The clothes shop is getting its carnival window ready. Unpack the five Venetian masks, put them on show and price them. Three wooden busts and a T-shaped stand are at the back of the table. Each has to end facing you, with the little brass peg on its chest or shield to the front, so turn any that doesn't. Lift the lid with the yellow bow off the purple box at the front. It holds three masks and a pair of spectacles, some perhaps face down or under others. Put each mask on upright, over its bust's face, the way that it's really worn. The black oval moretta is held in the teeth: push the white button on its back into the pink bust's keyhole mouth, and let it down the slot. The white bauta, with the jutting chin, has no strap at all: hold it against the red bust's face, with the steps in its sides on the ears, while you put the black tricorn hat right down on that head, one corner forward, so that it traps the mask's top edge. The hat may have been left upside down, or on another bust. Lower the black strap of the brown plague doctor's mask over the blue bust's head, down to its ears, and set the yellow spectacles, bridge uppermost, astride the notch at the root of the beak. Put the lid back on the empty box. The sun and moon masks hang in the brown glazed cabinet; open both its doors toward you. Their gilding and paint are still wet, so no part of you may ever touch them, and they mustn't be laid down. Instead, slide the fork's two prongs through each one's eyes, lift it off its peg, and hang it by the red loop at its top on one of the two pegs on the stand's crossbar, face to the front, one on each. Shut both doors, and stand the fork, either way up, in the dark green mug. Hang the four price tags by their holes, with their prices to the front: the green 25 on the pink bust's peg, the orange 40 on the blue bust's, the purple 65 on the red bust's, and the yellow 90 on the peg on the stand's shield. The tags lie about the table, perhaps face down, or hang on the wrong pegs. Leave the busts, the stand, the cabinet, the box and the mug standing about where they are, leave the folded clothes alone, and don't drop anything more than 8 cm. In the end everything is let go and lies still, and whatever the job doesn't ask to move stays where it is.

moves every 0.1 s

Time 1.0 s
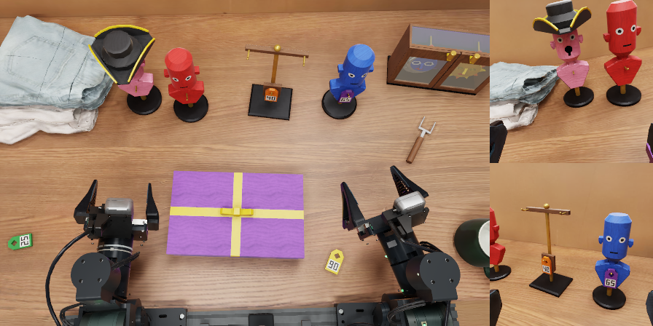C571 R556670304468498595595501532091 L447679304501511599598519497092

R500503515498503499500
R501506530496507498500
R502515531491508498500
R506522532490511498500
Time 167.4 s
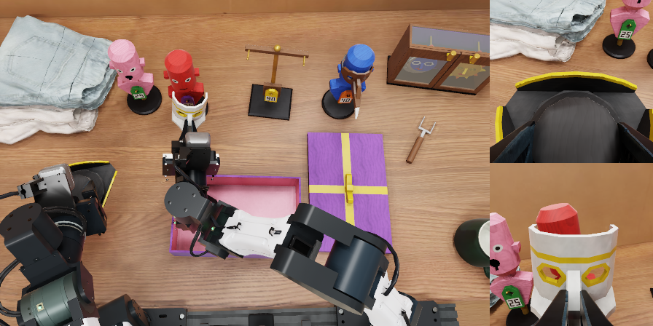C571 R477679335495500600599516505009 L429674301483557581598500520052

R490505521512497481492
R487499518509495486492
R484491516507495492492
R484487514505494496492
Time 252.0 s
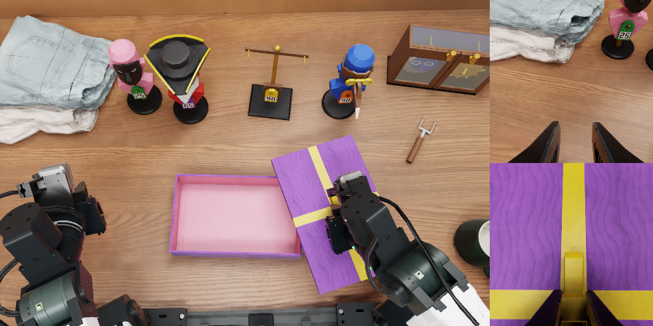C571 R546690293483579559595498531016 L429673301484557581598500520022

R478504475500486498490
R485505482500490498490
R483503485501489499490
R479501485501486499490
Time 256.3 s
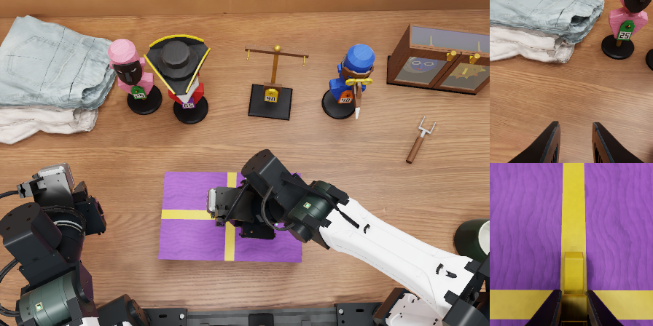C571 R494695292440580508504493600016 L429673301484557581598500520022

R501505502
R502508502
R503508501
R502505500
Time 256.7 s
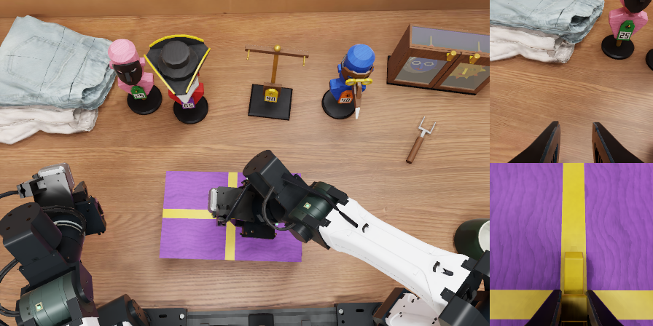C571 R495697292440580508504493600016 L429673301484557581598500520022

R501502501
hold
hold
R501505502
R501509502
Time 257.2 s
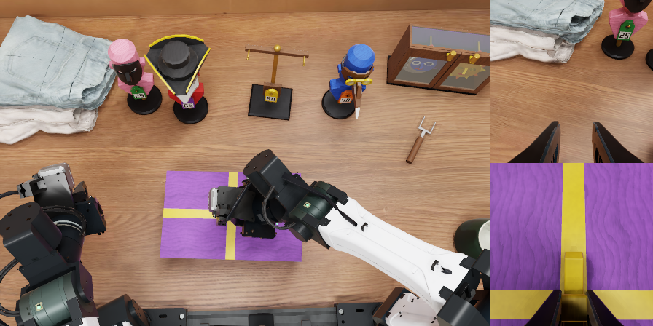C571 R495697293440579509504493600016 L429673301484557581598500520022

R503510503
R505509502
R506505504
R505502504
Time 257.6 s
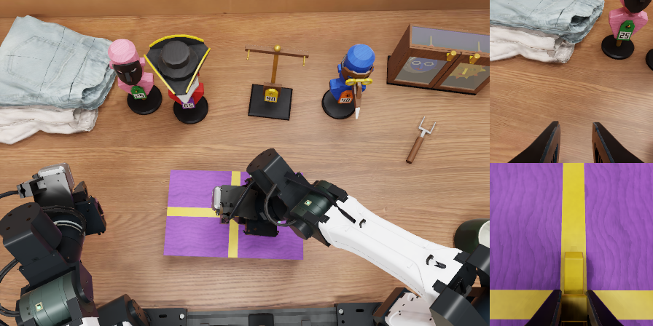C571 R496700294440580509505493600016 L429673301484557581598500520022

R504502503
R504502502
R503503502499500501490
R502504501
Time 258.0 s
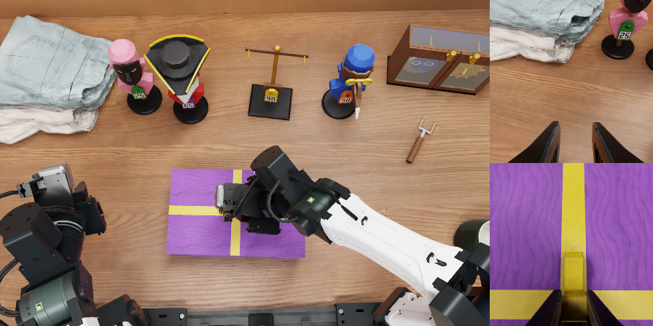C571 R497700295439579508504493600016 L429673301484557581598500520022

R502505501498500501490
R502505501497500501490
R502506501497500501490
R501505501497500502490
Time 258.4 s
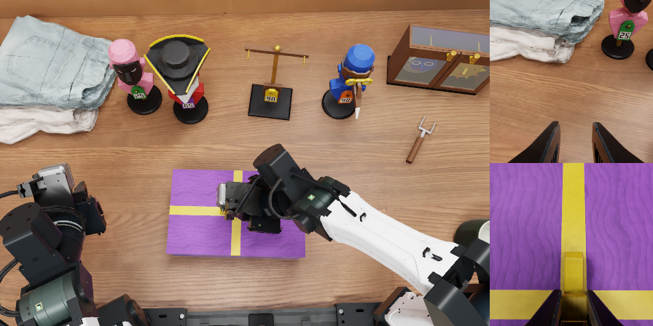C571 R497701295438578505504496600016 L429673301484557581598500520022

R501505501497500502490
R501505501497500501490
R501507500
R500508500498501501490
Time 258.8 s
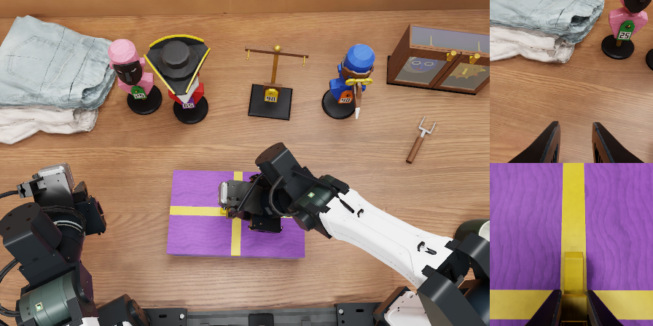C571 R497703295436577503504499600016 L429673301484557581598500520022

R500506500
R501504500
R501503500
R501503500
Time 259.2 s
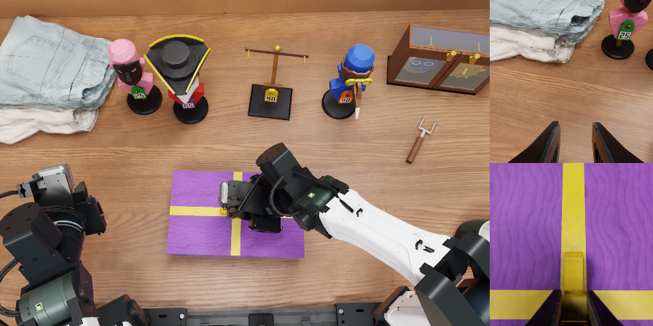C571 R497703295436577503504499600016 L429673301484557581598500520022

R501503500
R501504500
R501503500
R501503500
R501502499
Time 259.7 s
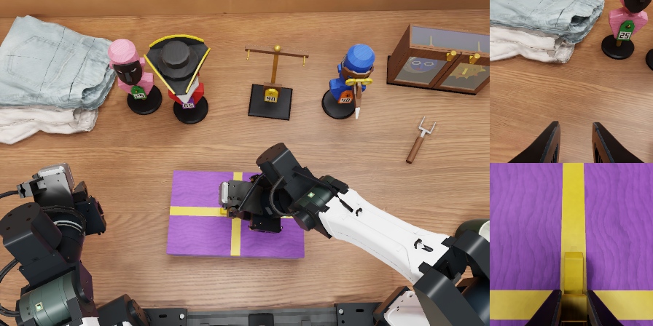C571 R497704295435576503504500600016 L429673301484557581598500520022

R501502499
R501502500
R501502500500500499522
R501502500500500499522
R501502500500500499517
hold
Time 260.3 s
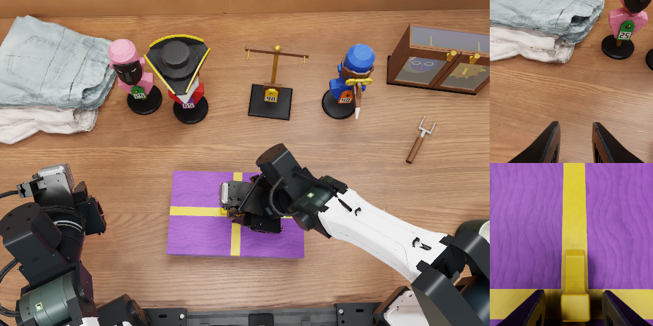C571 R497705295436577503504500600037 L429673301484557581598500520022

hold
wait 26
R505483502502500501500
R510468503503500502500
R517459507505501504500
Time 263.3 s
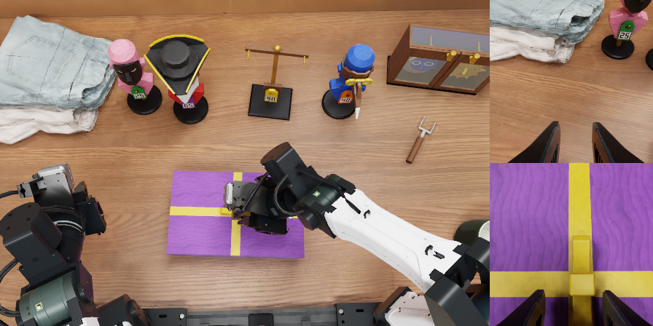C571 R501700295438578502505501600037 L429673301484557581598500520022

R519458509506501505500
R527474510503506503500
R532488513502510501500
R526497511501510500500
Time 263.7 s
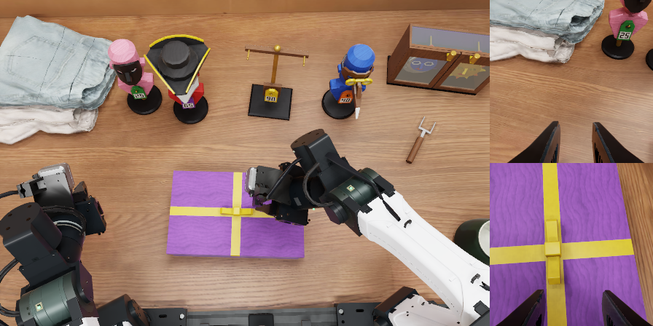C571 R510691299437576512514496599037 L429673301484557581598500520022

R529502510499511500500
R535505511498514500500
R535505511497514501500
R534503512498515501500
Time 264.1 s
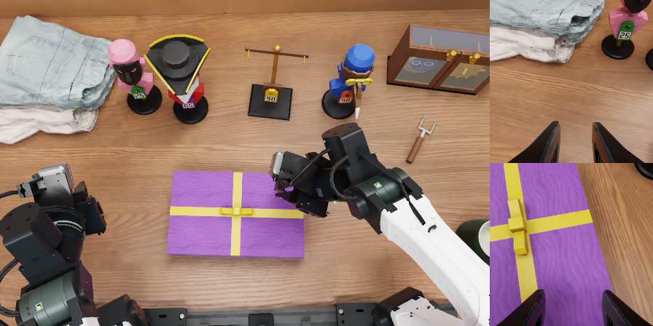C571 R521689305439576523529494596037 L429673301484557581598500520022

R535502512497515502500
R533503510497514502500
R533502511497515502500
R533502511497515503500
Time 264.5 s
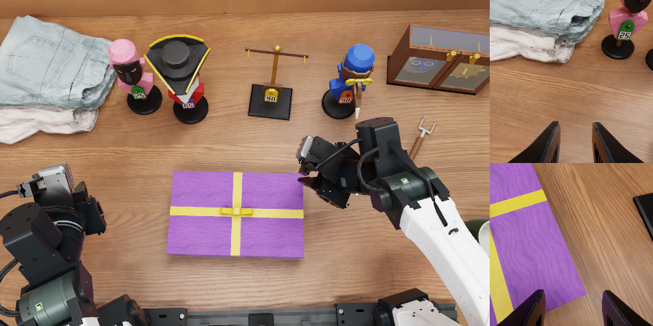C571 R533687312443575534545493589037 L429673301484557581598500520022

R532501510497515503500
R532500511497516503500
R533498512498516504500
R532497513499516504500
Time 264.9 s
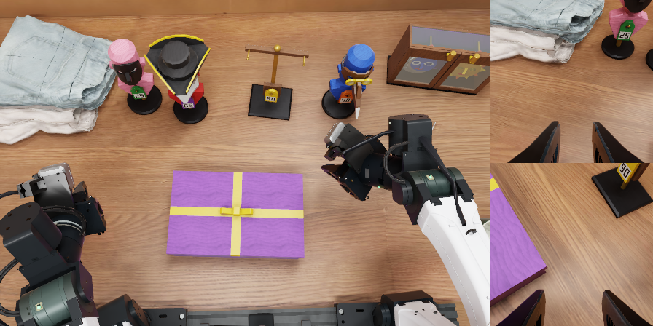C571 R545686317450575543560494580037 L429673301484557581598500520022

R532495514499516504500
R532493517500517504500
R531491518501516504500
R532489521501517504500
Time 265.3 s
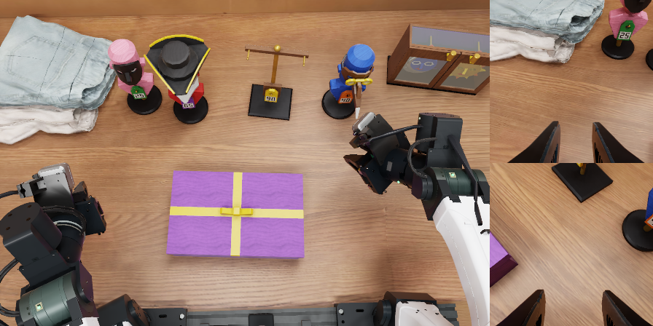C571 R556685321457574551573495568037 L429673301484557581598500520022

R535489524502518503500
R533491524501517503500
R535491524501518503500
R537491524501519503500
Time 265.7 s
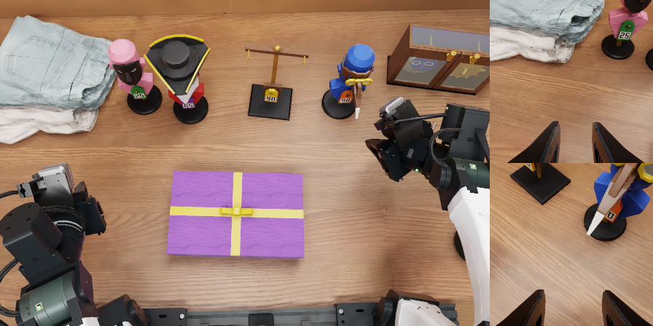C571 R567682327465573559584496555037 L429673301484557581598500520022

R536492523502518502500
R537492523502519502500
R539492524501519502500
R538492523501519503500
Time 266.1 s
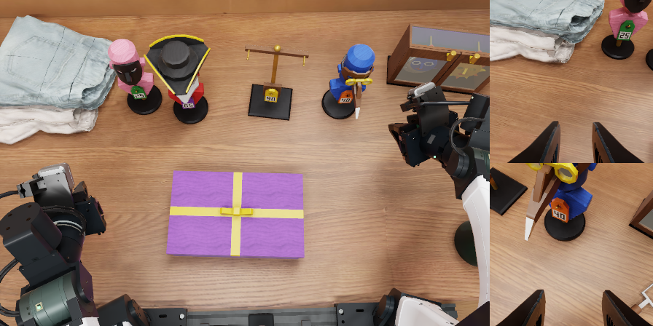C571 R579679333476571566592495539037 L429673301484557581598500520022

R540492524502519503500
R541492524502520503500
R538492522501519502500
R539492522501520502500
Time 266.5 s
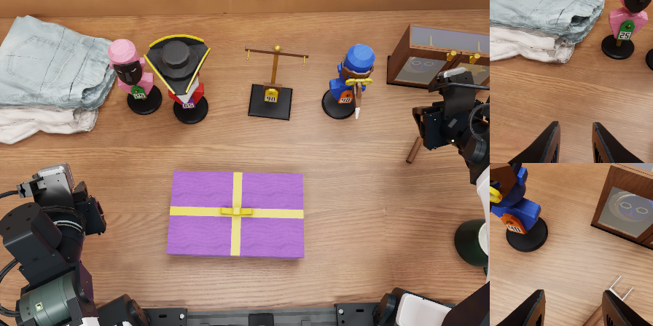C571 R590677339487570570597496522037 L429673301484557581598500520022

R542492523502521502500
R541493522502520502500
R542494521502520503500
R543493523502521503500
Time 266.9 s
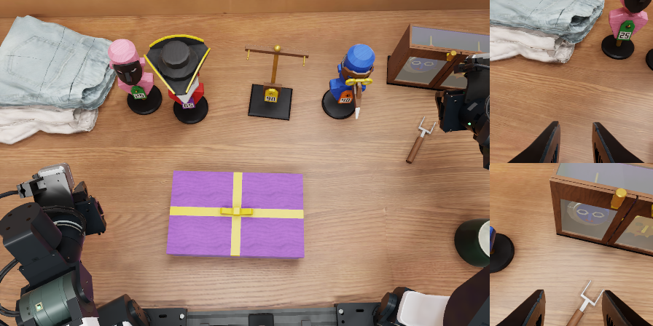C571 R602674345499569572600497505037 L429673301484557581598500520022

R541493522502520503500
R542492522502521502500
R543492522502521502500
R539494519502519502500
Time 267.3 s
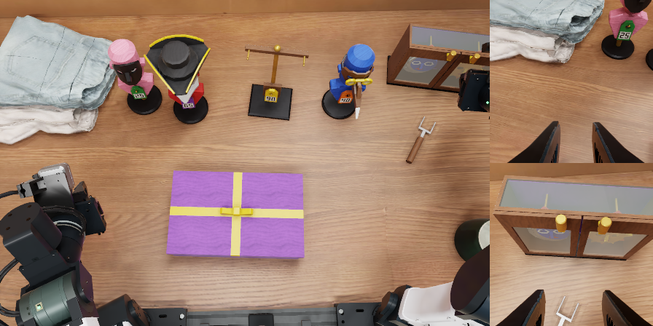C571 R614671352511568573599498487037 L429673301484557581598500520022

R533500520502517502500
R526505521502514502500
R520506520502511502500
R514508518501508501500
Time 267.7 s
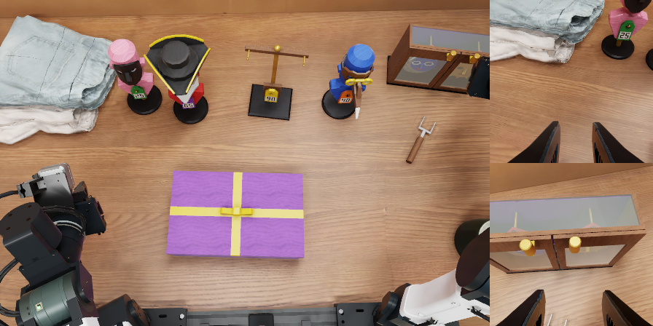C571 R620672357517568571597499477037 L429673301484557581598500520022

R509507517501505501500
R507507516502504500500
R505508515502503500500
R503508514
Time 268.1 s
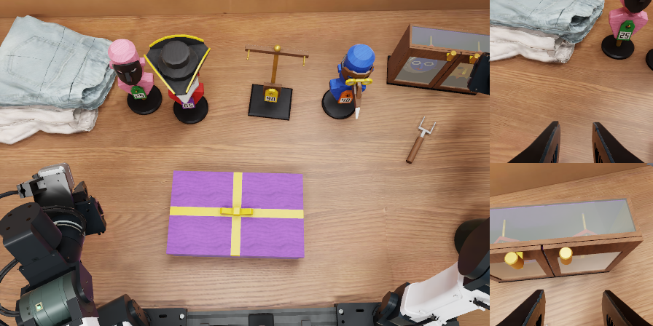C571 R622674360520568571597499474037 L429673301484557581598500520022

R501508514
R500507514
R501506514
R501504512
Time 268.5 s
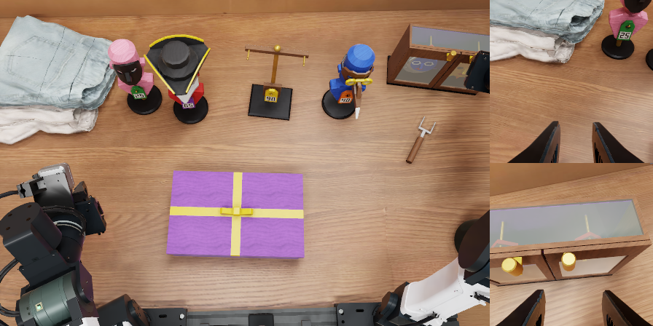C571 R622676362520568571597499474037 L429673301484557581598500520022

R501503510
R501501508
R501501508
R501501508
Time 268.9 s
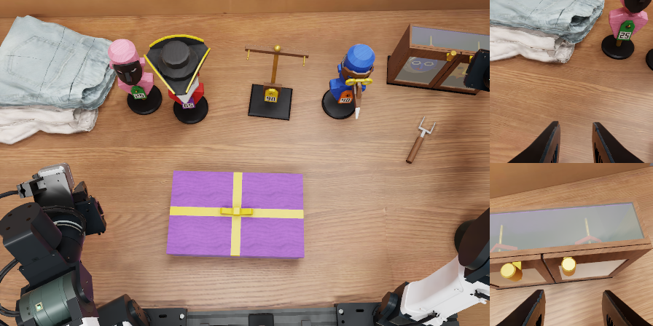C571 R622676364520567571596499474037 L429673301484557581598500520022

R500502505
R500502503
hold
hold
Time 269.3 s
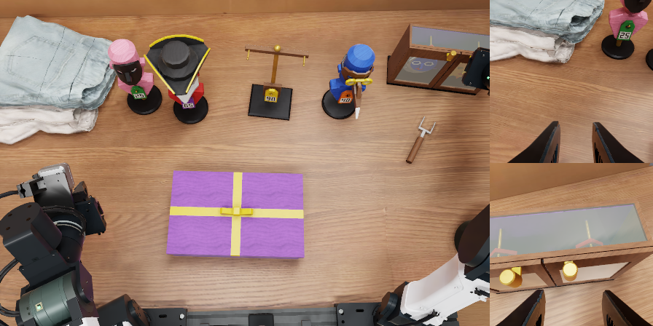C571 R622677364521567571596500472037 L429673301484557581598500520022

hold
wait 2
R500503504500499501500
R501507509
R500507507
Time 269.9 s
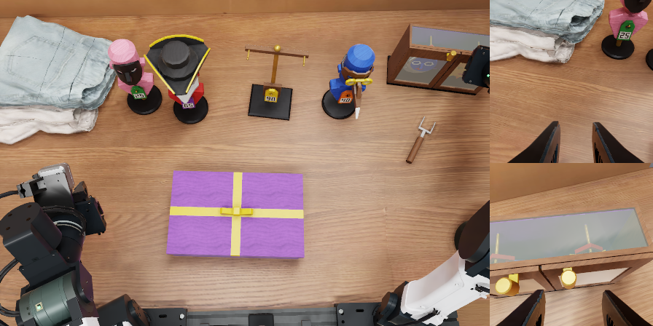C571 R623677366521567572596500472037 L429673301484557581598500520022

R500508506
R500506506
R501505508
R500505505
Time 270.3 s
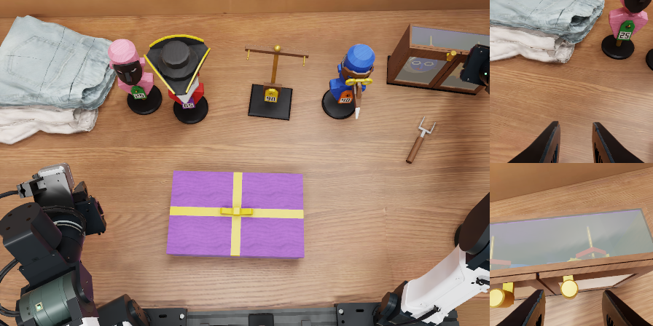C571 R624680368520567571596500472037 L429673301484557581598500520022

R499504504
R499504505
R500505507
R500506506
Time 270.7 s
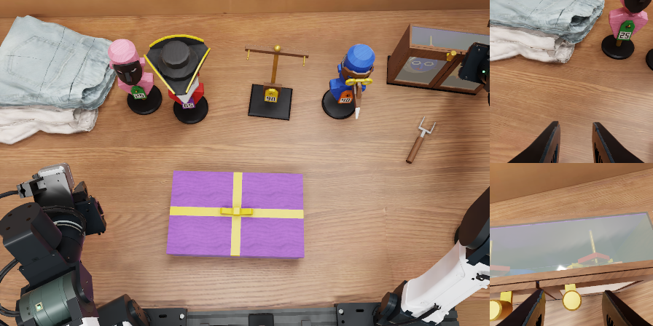C571 R624681370520567572596500473037 L429673301484557581598500520022

R500504503
R499502501
hold
hold
R499500500500499500495
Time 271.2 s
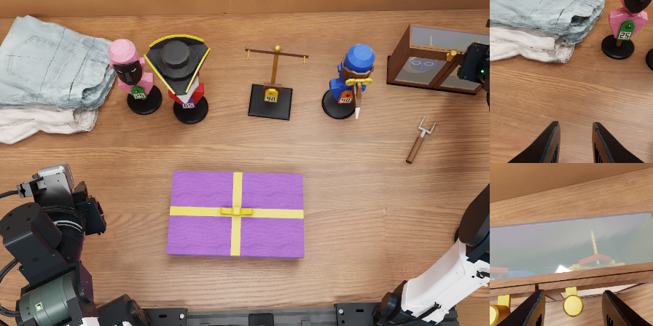C571 R624682371520567571596500473036 L429673301484557581598500520022

R500500500500499500495
R500500500500499500492
R500500500500499500492
R500500500500499500492
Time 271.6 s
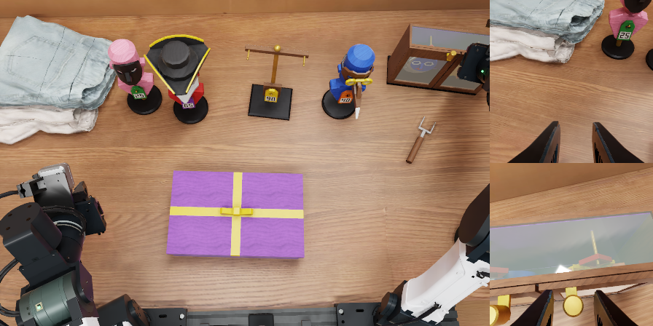C571 R624682371520567571596500473025 L429673301484557581598500520022

R500500500500500499492
R500500500500500500492
R500500500500500500492
R500501499500500500492
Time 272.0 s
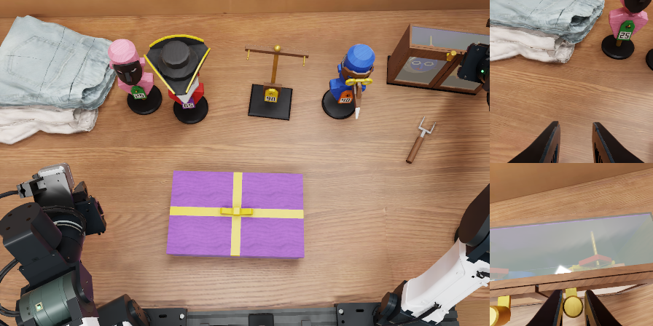C571 R624682371520567572596500473014 L429673301484557581598500520022

R500501499500500500494
R500501499500500500495
R500501499500500500495
R500501499500500500495
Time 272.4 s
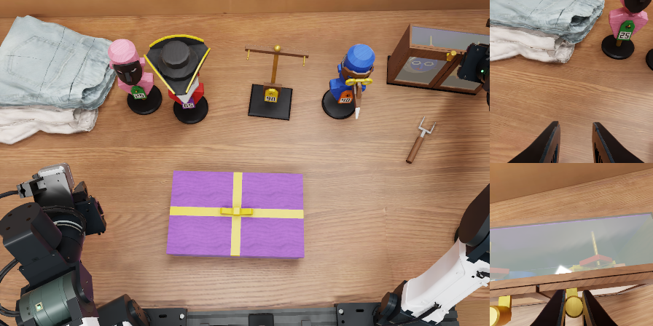C571 R624682371520567572596501473012 L429673301484557581598500520022

R500501499500500500506
hold
hold
hold
R504500485500498500500
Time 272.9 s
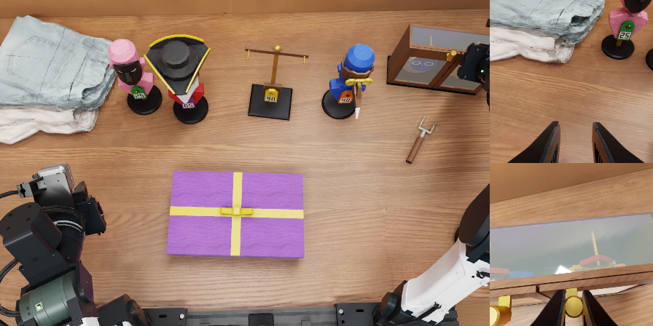C571 R624682371520567572596500473012 L429673301484557581598500520022

R509500470500496500500
R506499469499495500500
R510499465499495500500
R513499465499496500500
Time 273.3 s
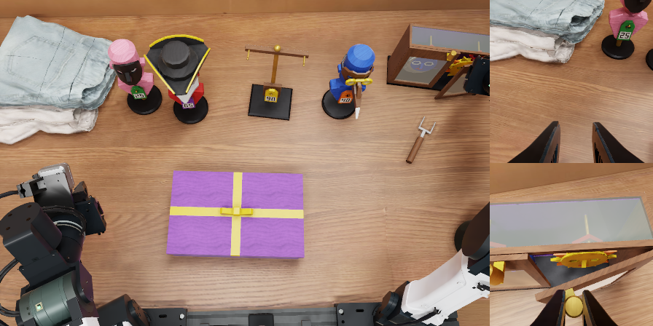C571 R625682364516566573598500479012 L429673301484557581598500520022

R519501462499496501500
R522502462498496501500
R527499469499497501500
R530497475499497500500
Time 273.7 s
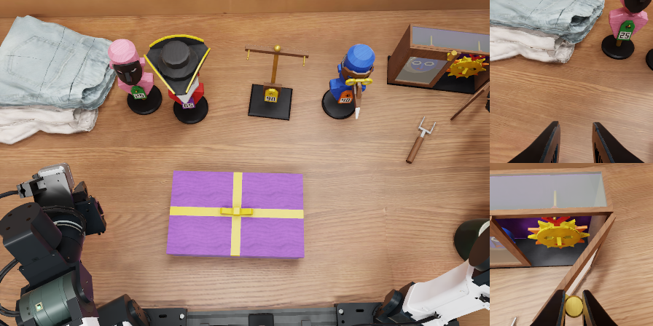C571 R633682355514566574598500481012 L429673301484557581598500520022

R519497484499497500500
R516499491499495500500
R515500495499494501500
R519501496499495501500
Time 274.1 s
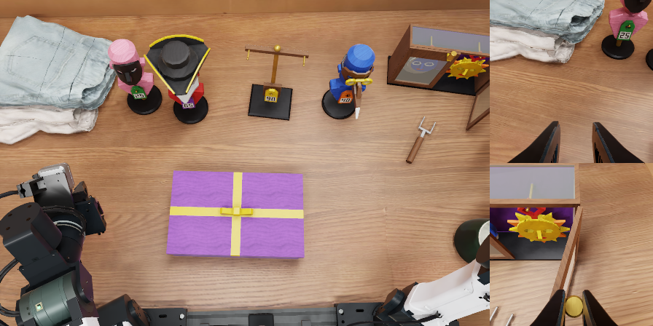C571 R641682350513566574598500483012 L429673301484557581598500520022

R514501497500496501500
R510501500500496501500
R508501501499497501500
R509501502499497501500
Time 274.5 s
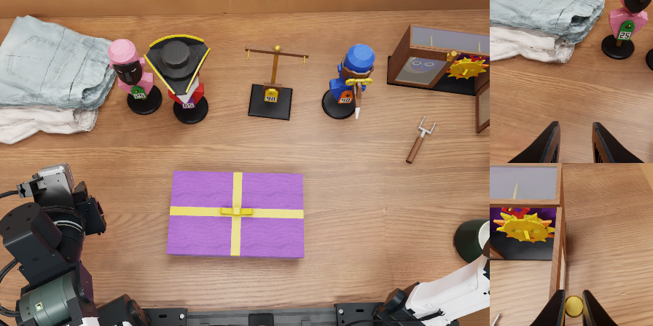C571 R645682350512566574599500484012 L429673301484557581598500520022

R508501502499497501500
R507501503500497501500
R507501503500497501500
R505501503499496501500
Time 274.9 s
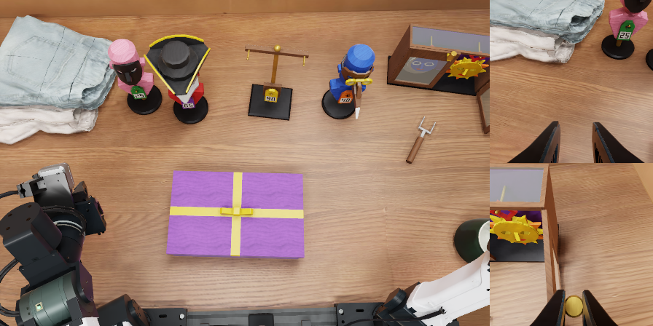C571 R649682350512566574599500484012 L429673301484557581598500520022

R502501502499496501500
R499501502500497501500
hold
R498501501
hold
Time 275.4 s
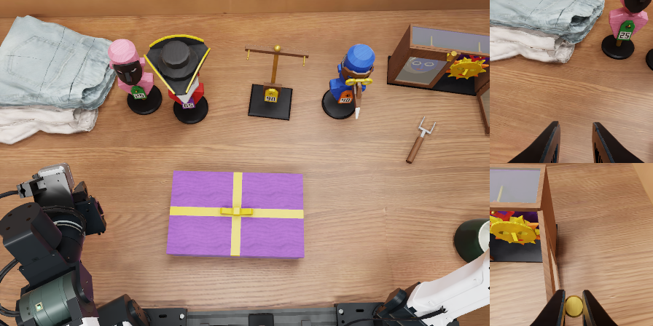C571 R649682350512566574599500485012 L429673301484557581598500520022

hold
hold
hold
R499501500499499501518
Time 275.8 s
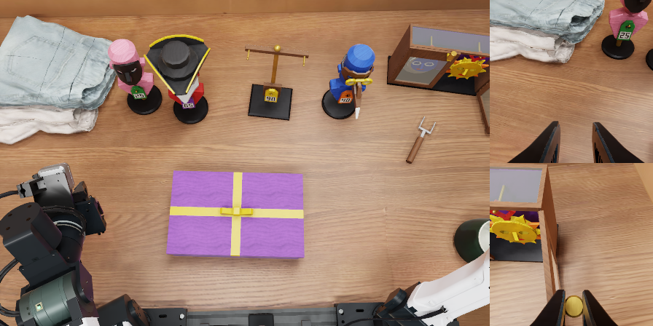C571 R649682350510566574599500487016 L429673301484557581598500520022

R499501500499500501518
R500500500500500500511
R501497500
R501496500
R501497500
R501497500
R501497500
R501497500
R501497500
R501497500
R501497500
R501497500
R501497500
R501497500
R500497500
R500497500
R500498500
R500498499
R500498499
R500498499
R500498499
hold
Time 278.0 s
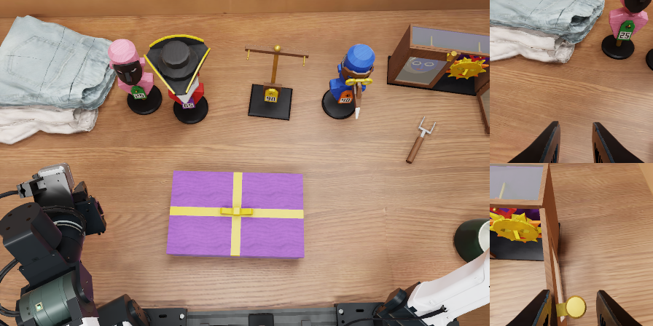C571 R649682350509567574599500487030 L429673301484557581598500520022

hold
hold
R499492495
R498483491
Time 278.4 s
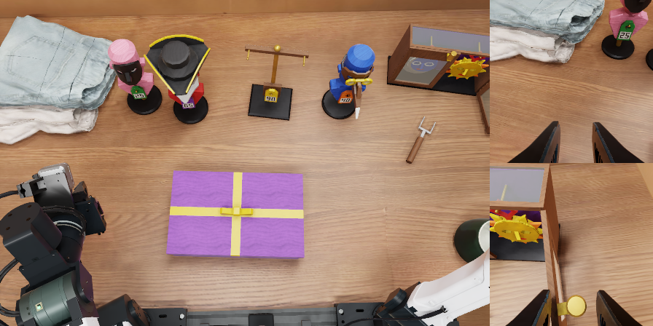C571 R649681350509567574599501487030 L429673301484557581598500520022

R493477490
R490473494
R482480500501501499500
R475489505
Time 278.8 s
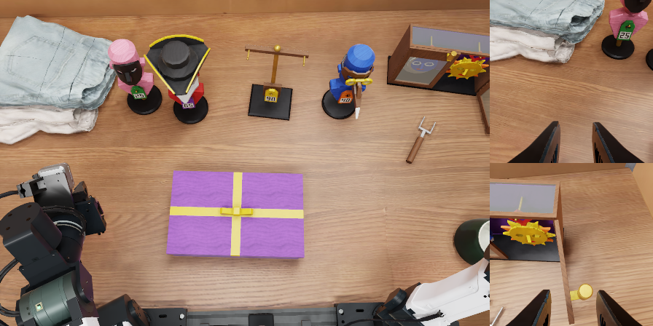C571 R646672348511565575599498487030 L429673301484557581598500520022

R464498510499503502500
R457508511497504504500
R456513510496506505500
R473514504496506504500
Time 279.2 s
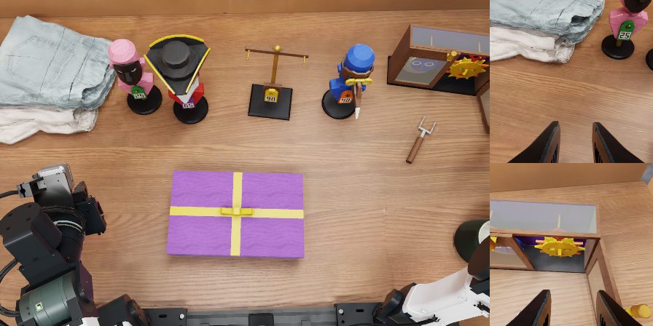C571 R632669353512564576599497487030 L429673301484557581598500520022

R474512503497506504500
R471512505497507504500
R461511507497506504500
R470511505497505504500
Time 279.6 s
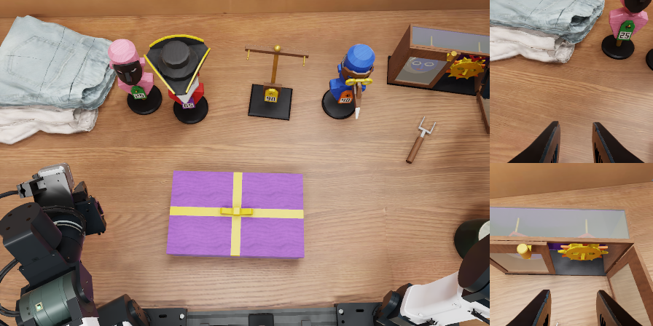C571 R621668356513564575599498485030 L429673301484557581598500520022

R475511504497506503500
R476512504496507503500
R478514503496506503500
R481517505497505503500
